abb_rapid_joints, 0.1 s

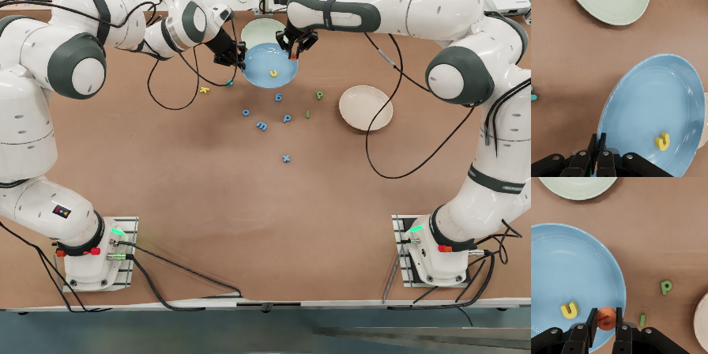R joints 30 32 8 -83 -3 117 37, 567 -92 203, -1 4 -100, 2 -100 -4, 23. L joints -23 31 -10 -101 -38 142 -2, 573 83 144, 0 -52 -85, -1 -85 52, 5. Camera -264 29 1087, 40 -2 -92, -2 -100 1
T_ROB_R: MoveAbsJ [30.0,32.0,8.0,-83.3,-3.0,116.6,37.4], vmax, fine, tool0;
T_ROB_R: g_MoveTo 23.3;
T_ROB_L: MoveAbsJ [-22.6,30.7,-9.8,-101.3,-37.8,141.6,-1.9], vmax, fine, tool0;
T_ROB_L: g_MoveTo 5.4;

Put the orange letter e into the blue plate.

T_ROB_R: MoveAbsJ [34.8,45.6,6.6,-62.9,-5.7,108.7,42.2], vmax, fine, tool0;
T_ROB_R: g_MoveTo 0.2;
T_ROB_L: g_MoveTo 0.4;
